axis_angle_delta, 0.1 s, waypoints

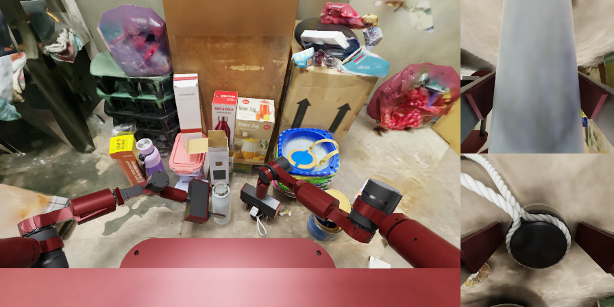R 521 -127 19, 0 0 -100, 57 82 0, 86. L 503 27 105, 2 -84 -55, 100 2 1, 73. Base. Camera 91 -2 928, 65 -1 -76, 0 -100 1

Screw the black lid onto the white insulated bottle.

right position: 0.0 -0.1 0.0; rotation: -0.51 0.34 -0.79 0.1; gripper: 7.8
left position: -0.1 0.1 -0.2; rotation: 0.82 0.46 -0.35 0.4; gripper: 3.1
base: 0.0 0.0 0.0
